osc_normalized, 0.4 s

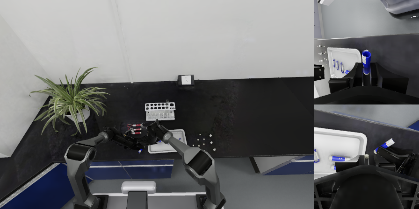R 308 13 103, 9 21 -97, -22 96 18, 7. L 306 73 39, -12 -72 -68, 2 69 -73, 12. Camera -56 -58 921, 63 2 -77, 0 -100 -3

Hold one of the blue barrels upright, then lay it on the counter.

[-0.011, 0.032, -0.014, -0.005, 0.020, 0.018, 0.90, -0.001, 0.000, 0.002, 0.077, 0.363, 0.325, 1.00]
